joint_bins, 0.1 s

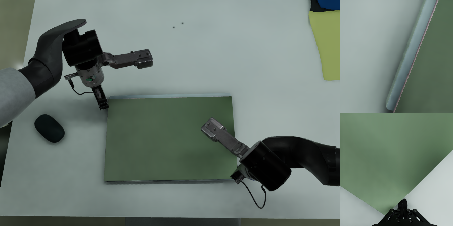R joints 85 46 -123 -122 118 40 -52, 285 -154 17, 16 -1 -99, 71 -70 12, 0. L joints -86 29 118 -63 -40 48 -59, 459 235 18, -16 0 -99, -91 -40 15, 0. Camera 138 4 864, 33 4 -94, 3 -100 -4

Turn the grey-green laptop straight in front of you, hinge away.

129 130 128 127 128 129 128 0 127 129 128 128 128 127 127 0
